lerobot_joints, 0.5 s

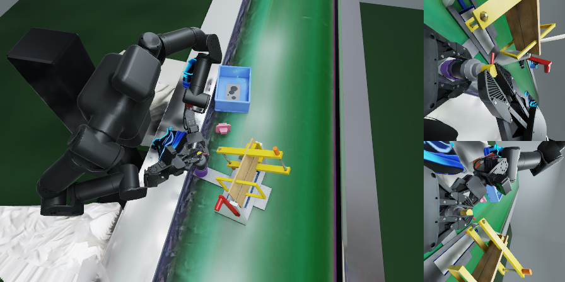R joints 45 -24 16 -145 7 20 28, 249 6 170, 53 77 -37, 83 -56 0, 23. L joints 112 124 48 -127 48 -4 29, 252 3 76, 41 -74 -54, -88 -48 -1, 53. Camera 441 -513 1197, -13 50 -86, 97 24 -1
{"right_j1.pos": 45.2, "right_j2.pos": -24.3, "right_j3.pos": 16.2, "right_j4.pos": -145.2, "right_j5.pos": 6.8, "right_j6.pos": 19.9, "right_j7.pos": 27.9, "right_grip.pos": 21, "left_j1.pos": 111.8, "left_j2.pos": 124.3, "left_j3.pos": 48.3, "left_j4.pos": -126.9, "left_j5.pos": 48.2, "left_j6.pos": -4.0, "left_j7.pos": 29.1, "left_grip.pos": 50}

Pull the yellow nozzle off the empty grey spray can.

{"right_j1.pos": 45.8, "right_j2.pos": -24.6, "right_j3.pos": 15.6, "right_j4.pos": -150.6, "right_j5.pos": 6.8, "right_j6.pos": 24.7, "right_j7.pos": 28.7, "right_grip.pos": 0, "left_j1.pos": 111.9, "left_j2.pos": 124.3, "left_j3.pos": 48.3, "left_j4.pos": -126.7, "left_j5.pos": 48.1, "left_j6.pos": -4.2, "left_j7.pos": 28.9, "left_grip.pos": 11}
